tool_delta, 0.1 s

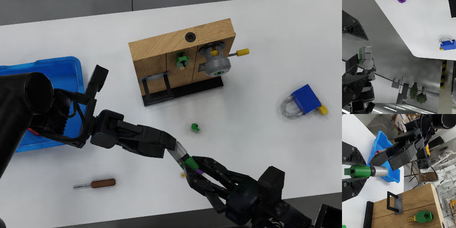R 47 921 88, -74 39 54, 67 37 65, 22. L -9 913 127, 91 34 -24, 37 -92 12, 61. Camera 1178, 0 98 22, 100 0 0

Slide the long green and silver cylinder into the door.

R500500500500500500478 L502501472501501500501
